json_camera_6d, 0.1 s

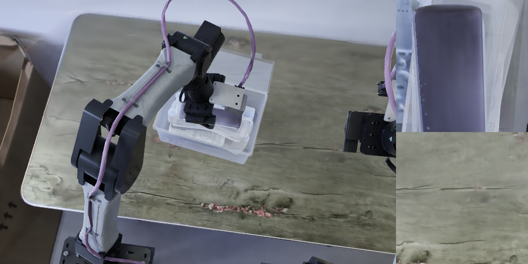R 320 -1 683, 6 -11 99, 99 10 -5, 90. L 36 -49 909, 31 44 84, -23 89 -38, 71. Camera 949, 0 -36 -93
{"right": {"position": [0.320, -0.001, 0.683], "rotation": [0.092, -0.989, -0.115, 0.994, 0.098, -0.048], "gripper": 0.090}, "left": {"position": [0.036, -0.049, 0.909], "rotation": [0.923, 0.078, -0.378, -0.232, 0.895, -0.381], "gripper": 0.071}}

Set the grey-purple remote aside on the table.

{"right": {"position": [0.320, -0.001, 0.683], "rotation": [0.092, -0.989, -0.115, 0.994, 0.098, -0.048], "gripper": 0.090}, "left": {"position": [0.030, -0.046, 0.927], "rotation": [0.935, 0.071, -0.347, -0.204, 0.909, -0.363], "gripper": 0.070}}
